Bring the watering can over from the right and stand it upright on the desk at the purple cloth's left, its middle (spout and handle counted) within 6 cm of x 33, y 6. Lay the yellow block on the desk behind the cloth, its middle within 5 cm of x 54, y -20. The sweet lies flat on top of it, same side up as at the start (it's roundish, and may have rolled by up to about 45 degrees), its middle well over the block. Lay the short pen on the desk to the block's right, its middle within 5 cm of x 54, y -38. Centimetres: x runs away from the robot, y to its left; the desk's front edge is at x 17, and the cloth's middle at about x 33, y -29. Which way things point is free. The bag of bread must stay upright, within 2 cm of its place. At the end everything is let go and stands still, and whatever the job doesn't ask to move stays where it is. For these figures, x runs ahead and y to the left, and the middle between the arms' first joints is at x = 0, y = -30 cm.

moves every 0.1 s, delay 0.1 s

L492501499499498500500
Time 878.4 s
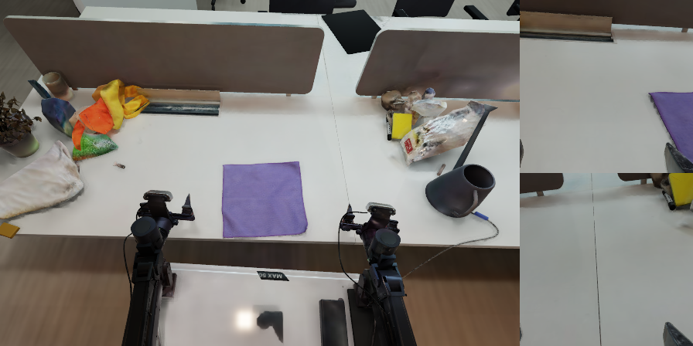C558 R591706346507528596599508490088 L440701355513522597599493489089

L485501498497495501500
L474502495495492501500
L467501494493490501500
L466502494493491501500
L467502494493491501500
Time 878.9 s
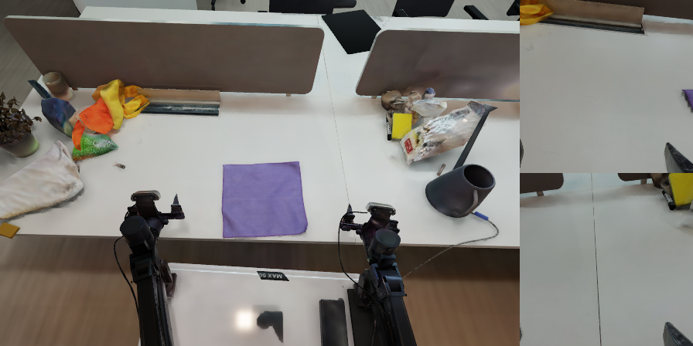C558 R591706346507528596599508490088 L428702353499530595600492503089

L466501494493491501500
L466500494493491501500
L465500494494491501494
L464499495494491501494
L464498495494490502500
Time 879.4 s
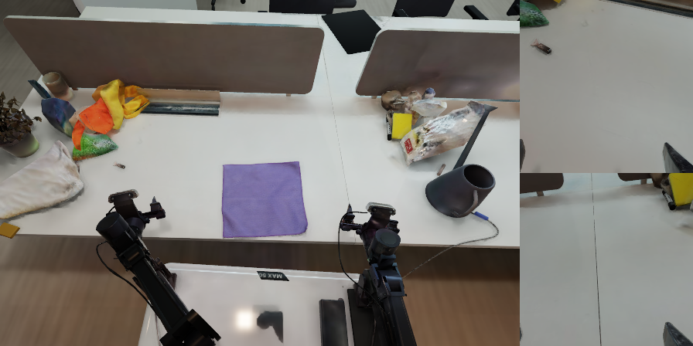C558 R591706346507528596599508490088 L410705350483543589597492523085

L464497496494490502500
L462499495494489501500
L461499494494489501500
L461499494494489500500
L460499494493489500500
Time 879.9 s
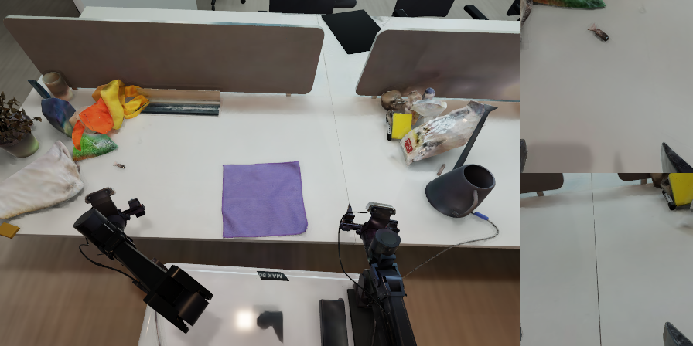C558 R591706346507528596599508490088 L393707347469554578591493541084

L460499494493489500500
L460499493494489499495
L460500493494489499495
L461500494494489498500
L461500493494488498500
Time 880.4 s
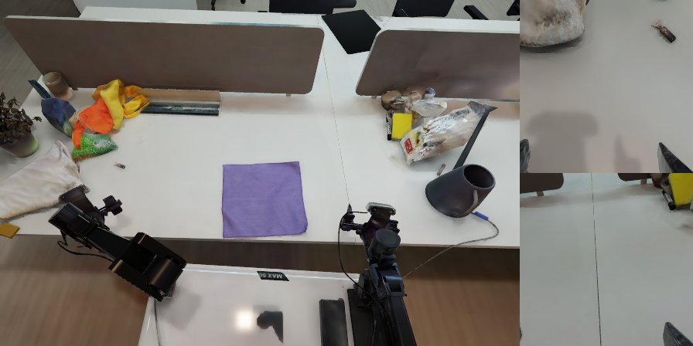C558 R591706346507528596599508490088 L375708345458564565582496557079

L461500492494487497500
L463502492494487496500
L463502492494488495495
L463502491494488494495
L464502491494488495500
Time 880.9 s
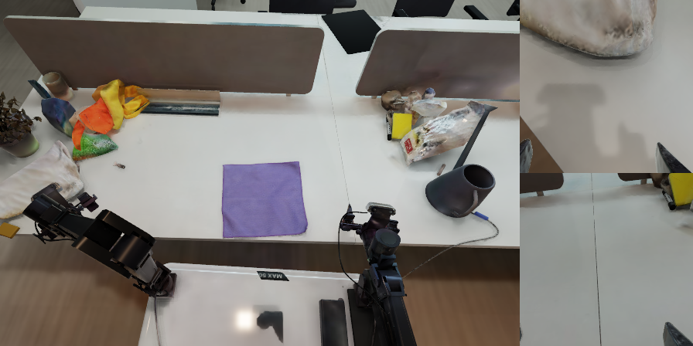C558 R591706346507528596599508490088 L356709343451572549570498572076

L464503491495487494500
L464503491495487494500
L464503490495487494500
L465503490495488493500
L465503490495487493500
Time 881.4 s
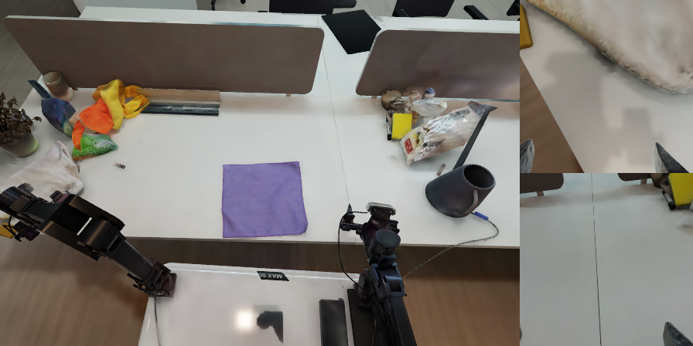C558 R591706346507528596599508490088 L338711340450580533555499584075

L466503490496487493500
L466503490496487493495
L467503490496488492495
L472503490497489493500
L482502492498492494500
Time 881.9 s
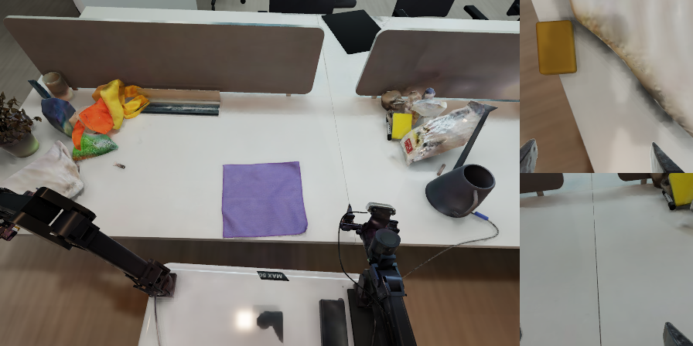C558 R591706346507528596599508490088 L320713338454587519539500592071

L485501493498493495500
L486500494498494496500
L488500494498494497500
L491500494498495497500
L492499495499496497500
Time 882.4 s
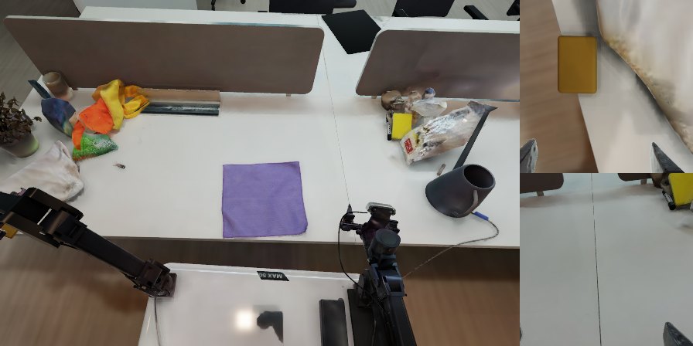C558 R591706346507528596599508490088 L312714336458590513530500595071

L493499495499496498500
L494499495499496498500
L496499496499497498500
L496499496499497498500
L495499495498497498500
